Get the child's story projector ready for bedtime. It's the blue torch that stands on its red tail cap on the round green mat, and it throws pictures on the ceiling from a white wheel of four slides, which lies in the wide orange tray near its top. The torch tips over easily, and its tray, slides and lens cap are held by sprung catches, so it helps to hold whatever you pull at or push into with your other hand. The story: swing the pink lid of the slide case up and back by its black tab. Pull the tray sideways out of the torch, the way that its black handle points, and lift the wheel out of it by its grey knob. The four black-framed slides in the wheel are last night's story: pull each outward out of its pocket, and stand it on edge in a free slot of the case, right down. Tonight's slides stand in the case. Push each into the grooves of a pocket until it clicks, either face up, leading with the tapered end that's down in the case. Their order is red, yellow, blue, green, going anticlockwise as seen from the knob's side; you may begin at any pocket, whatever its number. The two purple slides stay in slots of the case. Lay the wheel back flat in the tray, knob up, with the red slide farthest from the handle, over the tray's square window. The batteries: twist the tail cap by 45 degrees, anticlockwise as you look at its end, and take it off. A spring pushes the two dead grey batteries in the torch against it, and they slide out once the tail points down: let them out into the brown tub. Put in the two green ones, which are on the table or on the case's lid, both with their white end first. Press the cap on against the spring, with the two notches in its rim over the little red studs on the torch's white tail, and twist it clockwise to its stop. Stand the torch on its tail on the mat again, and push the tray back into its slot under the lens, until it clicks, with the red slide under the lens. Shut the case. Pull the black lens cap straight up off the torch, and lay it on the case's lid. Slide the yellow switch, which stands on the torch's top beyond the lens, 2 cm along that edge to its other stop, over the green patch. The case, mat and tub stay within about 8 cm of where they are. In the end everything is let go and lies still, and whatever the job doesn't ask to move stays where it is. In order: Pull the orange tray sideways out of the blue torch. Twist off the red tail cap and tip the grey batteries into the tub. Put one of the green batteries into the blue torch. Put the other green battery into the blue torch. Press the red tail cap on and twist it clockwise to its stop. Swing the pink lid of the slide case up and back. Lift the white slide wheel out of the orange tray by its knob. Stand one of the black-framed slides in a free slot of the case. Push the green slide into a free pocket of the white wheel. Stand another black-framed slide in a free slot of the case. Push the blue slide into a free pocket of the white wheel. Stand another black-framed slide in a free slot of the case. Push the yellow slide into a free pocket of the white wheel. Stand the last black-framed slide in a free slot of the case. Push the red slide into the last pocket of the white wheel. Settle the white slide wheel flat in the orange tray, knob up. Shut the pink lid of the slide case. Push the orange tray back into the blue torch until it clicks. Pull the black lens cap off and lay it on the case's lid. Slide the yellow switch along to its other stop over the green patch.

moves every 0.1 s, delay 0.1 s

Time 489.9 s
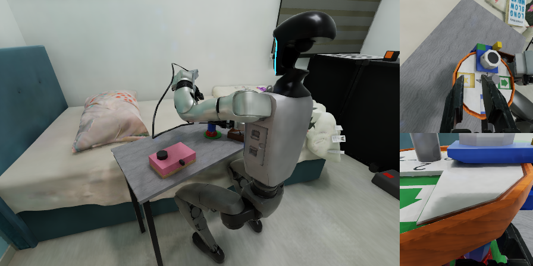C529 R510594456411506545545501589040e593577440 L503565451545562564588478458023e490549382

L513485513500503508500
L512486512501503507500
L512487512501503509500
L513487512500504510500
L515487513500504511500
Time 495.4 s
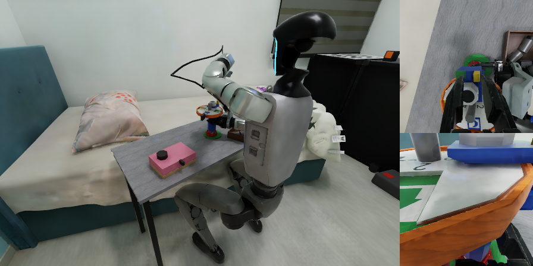C529 R510594456411506545545501589040e593577440 L522567461506590543582520446023e511531402

L504488506505502501500
L503488505505502501500
L503488505504502501500
L504488505504502501500
L503488505504502501500
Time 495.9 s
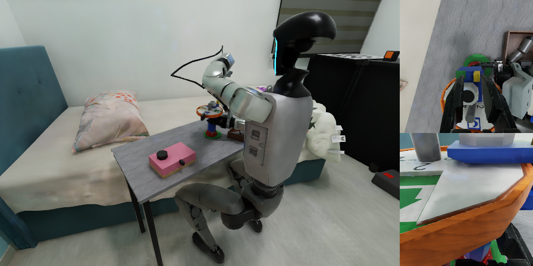C529 R510594456411506545545501589040e593577440 L522567461506590543582520446023e511531402

L503488506505502501500
L503488506505502501500
L503493506506502501500e498501499
L506503505508503502500e493513499
L508505505510504502500e492517498
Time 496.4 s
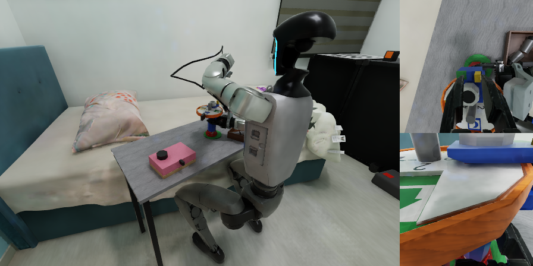C529 R510594456411506545545501589040e593577440 L522570461505590544582521447023e511533402

L508496506509503501500e495509499
L506487508508503501500
L504486507506502500500
L505487506505503500500
L505487506505503499500
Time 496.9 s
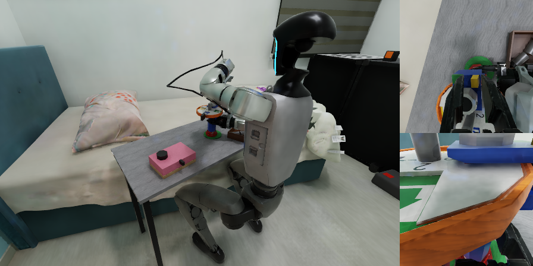C529 R510594456411506545545501589040e593577440 L522572461503588547581525447023e509537402

L505488505504502499500
L505487505504502499500
L504488505504502500500
L505487506504502500500
L504487506505502500500
L504488506505502500500
L504487506505502500500
L504487506504502500500
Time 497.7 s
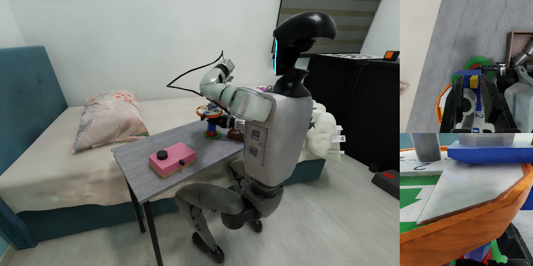C529 R510594456411506545545501589040e593577440 L523572461503588547581525447023e509537402

L504487505504502499500
L504487505504502500500
L504488506505503500500
L504488506505502500500
L505487506505503500500
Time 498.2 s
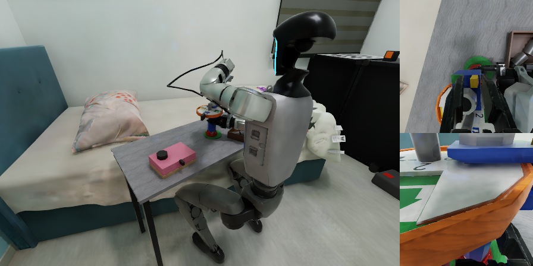C529 R510594456411506545545501589040e593577440 L523572461504588547581525447023e509537402

L504487506505502500500
L504488505504502500500
L504487505504502500500
L504488505504502500500
L504488506504502500500
L504487506505502500500
L501487508505503500500
L499487509505503500500
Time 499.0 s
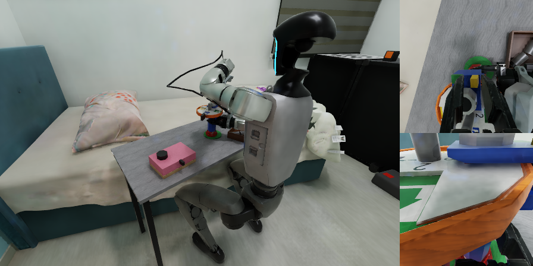C529 R510594456411506545545501589040e593577440 L523572461504588547581525447023e509537402

L499488509504503500500
L497487509505502500500
L496486510505501500500
L496486510505502501500
L495486510505501501500
